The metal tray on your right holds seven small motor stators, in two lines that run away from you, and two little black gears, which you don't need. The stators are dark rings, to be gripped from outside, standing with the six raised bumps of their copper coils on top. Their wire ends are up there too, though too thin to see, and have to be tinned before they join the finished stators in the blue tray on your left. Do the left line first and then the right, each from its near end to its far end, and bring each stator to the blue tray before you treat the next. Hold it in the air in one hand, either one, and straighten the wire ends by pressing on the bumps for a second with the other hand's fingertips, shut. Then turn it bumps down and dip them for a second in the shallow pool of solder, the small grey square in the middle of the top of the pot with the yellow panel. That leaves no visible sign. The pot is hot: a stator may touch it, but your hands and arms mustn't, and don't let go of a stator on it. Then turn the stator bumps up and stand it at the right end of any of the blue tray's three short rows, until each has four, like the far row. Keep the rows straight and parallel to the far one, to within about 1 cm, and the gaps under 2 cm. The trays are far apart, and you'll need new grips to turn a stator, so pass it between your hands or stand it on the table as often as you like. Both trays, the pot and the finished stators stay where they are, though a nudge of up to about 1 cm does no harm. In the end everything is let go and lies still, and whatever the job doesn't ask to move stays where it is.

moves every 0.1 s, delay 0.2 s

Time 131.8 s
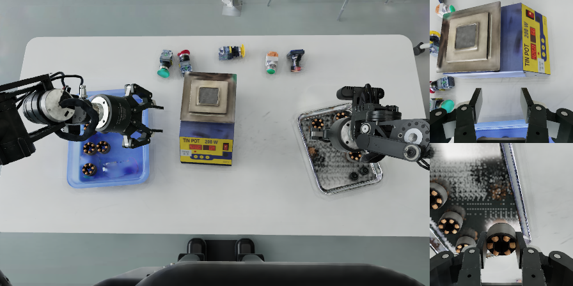C573 R566696311496596528400494505035e593583266 L464677316553582522505471596051e405580266

R473457495509494517490 L532474489505505483500
R473456495509494517490 L531474489505505483500
R474457495509494517490 L531475489504506484500
R473456496509493517490 L531475489505506484500
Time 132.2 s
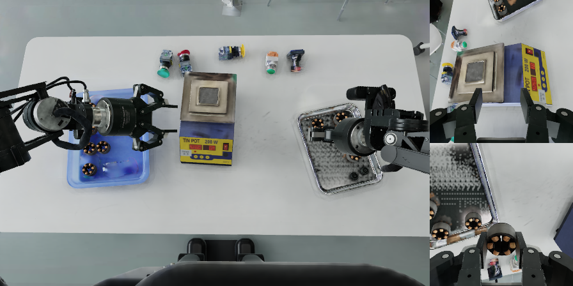C573 R556682308475590536403475495035e601577258 L475668312570568523504464593051e402581264

R473457495509493517490 L531475489505505483500
R473457494509493517490e520503472 L531475488504506483500
R474457494509494517490e518505475 L531475488504506484500
R475458493508494517490 L532475488505506484500
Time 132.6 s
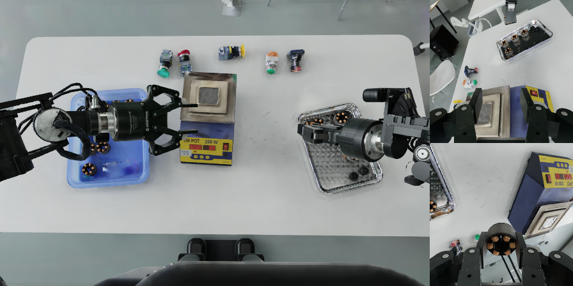C573 R544665306450576542413454480035e609574247 L488656308586547521501457590051e400584263

R474459493508493516490 L533475487505506483500
R474458494509493516490 L533475487505506483500
R473458494509493517490 L531473488504506485500
R474459493508493517490 L529471490504506485500
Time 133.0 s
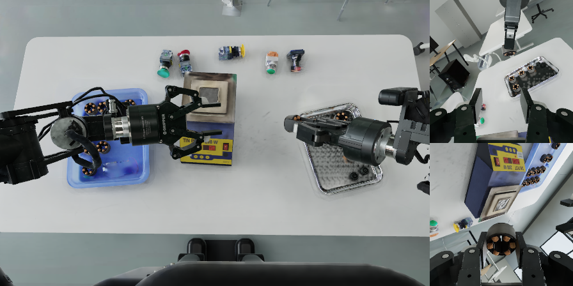C573 R533648303430556544429439465035e614575239 L501644304596522517496451587051e402590266

R473468493506495513490 L522477492504504489500e503518504
R471476494505496509490 L516485494502503493500e500517501
R474484493503497506490 L509491496501502495500
R478492495501498503490e497505511 L505496498
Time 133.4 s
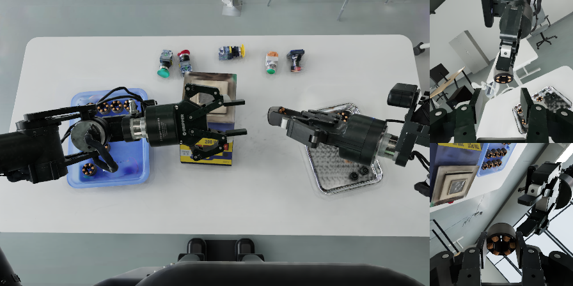C573 R522633301417535543446430453035e615576238 L512633300599503511492447584051e405595268

R479498496e495505513
R487500497
R494500498
L500501500500500500472
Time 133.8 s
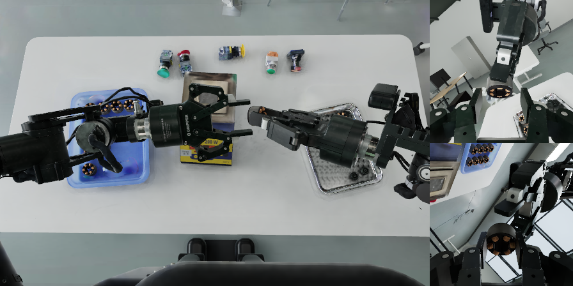C573 R513630300415531542450429450035e613577243 L514632299599500510491447584051e405598269

L500501500500500501472
L500501500500500501481
L500500500500500500489e497505498
R503498499499498499514 L500500500500500500489e496507497
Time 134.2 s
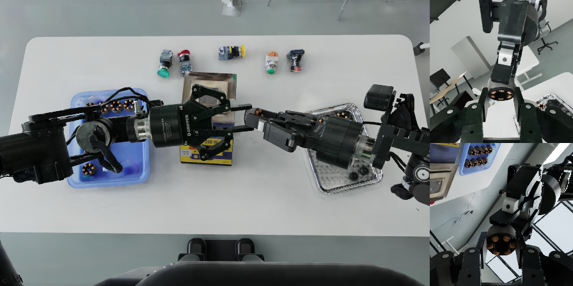C573 R512630299414531541450429450035e613577243 L514632299599500510492447584034e405598268

R506497498497495497512 L500501499500500500489
R510495499495492494509
R512493499494491493500
R508493501497494496500
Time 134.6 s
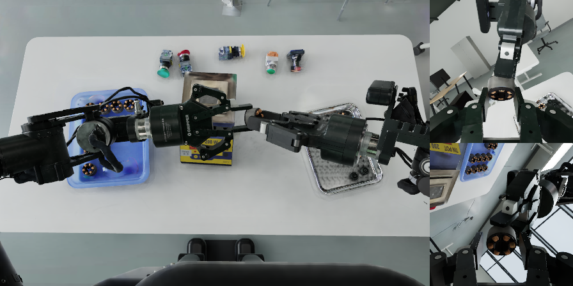C573 R514630298413536535450429450045e613576242 L514632299600500510492447584034e404599268

R507494502498495497500
R507497499497494495500
R505497501498496496500
R501498500500499499460 Le497507497
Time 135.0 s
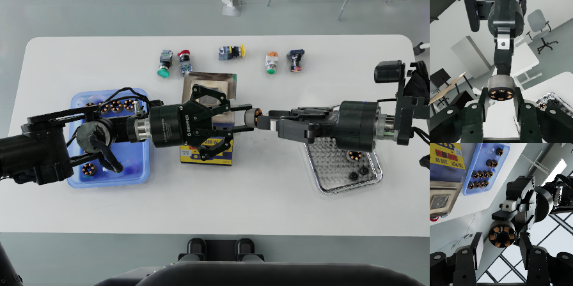C573 R517629297413544524450429450046e612574241 L514632299599500510492447584034e404599268

R499500500500500500460 Le497507497
R498501500500500500468
R498502501500500500487
R497502501
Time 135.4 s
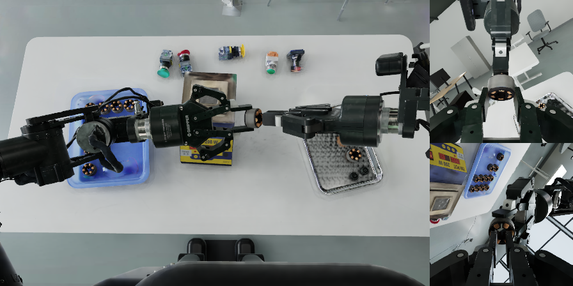C573 R518628298414546521450429450007e612573242 L514632299599500510492447584034e403601267

R496502501
R495503501
R495504501
R497503500
